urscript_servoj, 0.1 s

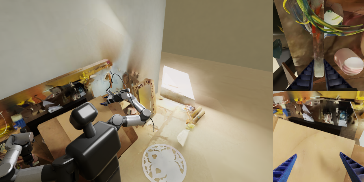R joints 43 -61 -72 -122 -125 50 -125, 341 -420 275, 90 35 -27, 37 -93 4, 103. L joints -80 67 -59 -87 85 97 -27, 433 290 50, 4 17 -98, 98 -22 0, 25. Camera -577 348 1082, 47 -72 -52, -84 -55 0
servoj([0.7531, -1.0561, -1.2510, -2.1316, -2.1899, 0.8713, -2.1842]) # right
rq_move(0) # right
servoj([-1.3926, 1.1723, -1.0324, -1.5174, 1.4779, 1.6915, -0.4758]) # left
rq_move(193) # left

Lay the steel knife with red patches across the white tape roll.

servoj([-1.3732, 1.2090, -1.0312, -1.4556, 1.4766, 1.6683, -0.3769]) # left
rq_move(255) # left
